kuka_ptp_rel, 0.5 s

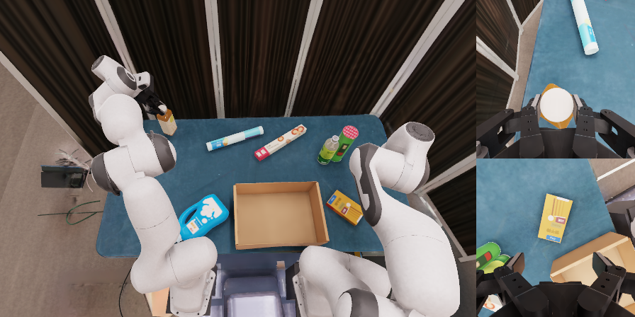R joints -14 -39 -9 -153 -6 114 50, 311 -387 302, 0 0 -100, -91 41 0, 85. L joints 22 35 3 -79 -30 105 68, 672 444 222, 9 -46 -89, -98 -21 1, 38. Camera -93 49 1205, 47 3 -88, 5 -100 -1

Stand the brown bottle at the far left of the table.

L: PTP_REL {A1 1.44, A2 4.01, A3 -0.02, A4 3.14, A5 -0.42, A6 0.39, A7 1.16}
L: GRIP(0.2)
